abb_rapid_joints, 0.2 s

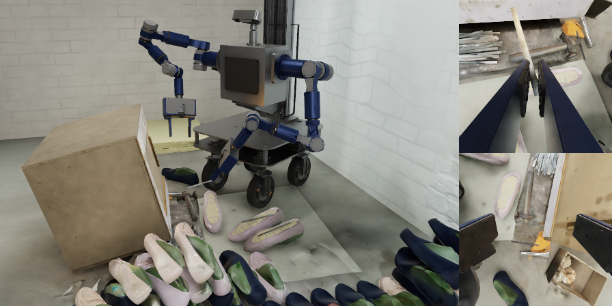R joints 14 69 -28 -108 75 45 30, 361 -149 383, 30 33 -90, 89 -44 14, 86. L joints -102 -77 136 -112 -27 77 -4, 419 125 261, 22 -52 -83, -76 -62 18, 8. Camera 1574 1257 960, -70 -63 -34, -67 74 0
T_ROB_R: MoveAbsJ [14.4,69.4,-28.0,-108.1,75.5,44.7,29.6], vmax, fine, tool0;
T_ROB_R: g_MoveTo 85.7;
T_ROB_L: MoveAbsJ [-101.7,-77.2,136.5,-112.0,-27.2,76.7,-4.3], vmax, fine, tool0;
T_ROB_L: g_MoveTo 8.0;

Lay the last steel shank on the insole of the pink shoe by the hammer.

T_ROB_R: g_MoveTo 86.0;
T_ROB_L: MoveAbsJ [-101.6,-76.8,135.7,-106.8,-33.8,74.1,5.9], vmax, fine, tool0;
T_ROB_L: g_MoveTo 0.0;
